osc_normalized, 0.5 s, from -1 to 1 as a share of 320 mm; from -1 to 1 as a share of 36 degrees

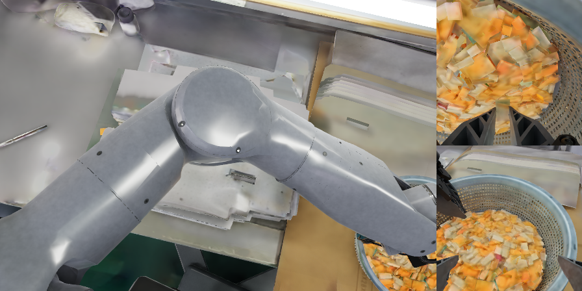R 251 -401 155, 75 31 -58, 37 -93 -1, 82. L 339 -285 90, 21 -33 -92, 77 63 -5, 10. Camera 101 7 824, 32 14 -94, 40 -92 0

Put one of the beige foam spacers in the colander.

[0.000, 0.000, 0.000, 0.000, 0.000, 0.000, -0.99, -0.009, -0.014, -0.028, -0.024, -0.023, -0.003, 1.00]
